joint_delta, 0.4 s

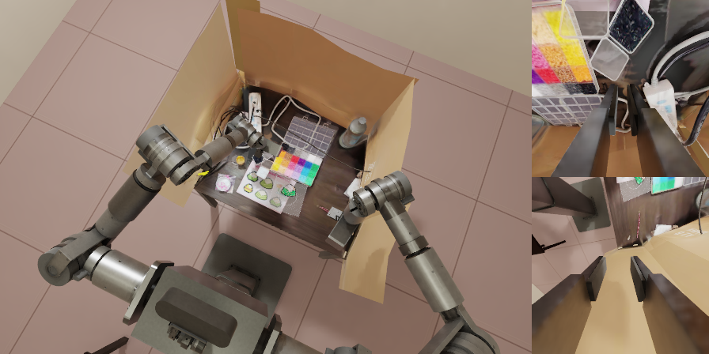R joints 52 82 -33 -77 142 92 -29, 375 -238 431, -3 -10 -99, 98 -18 -1, 25. L joints -33 112 88 -73 -6 -32 -15, 612 117 84, 29 1 -96, 2 100 2, 9. Camera 192 -77 1407, 22 10 -97, 42 -91 0

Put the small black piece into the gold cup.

R504499501499500500501501 L530520509581512476446499
